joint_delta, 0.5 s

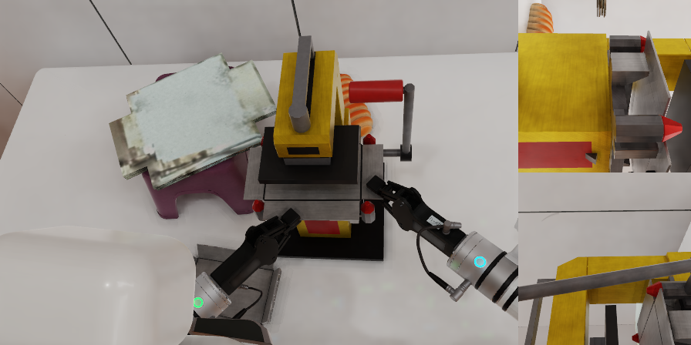R joints 11 89 -152 -44 24 -75 112, 350 -170 180, 64 77 0, 0 -1 -100, 2. L joints 12 -119 -30 -75 -18 -35 105, 299 -60 179, 74 -67 1, -1 1 100, 2. Camera -1 -197 859, 46 24 -85, 12 -97 -21

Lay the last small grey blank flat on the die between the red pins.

R496501498513500484503522 L508510506495500494499522
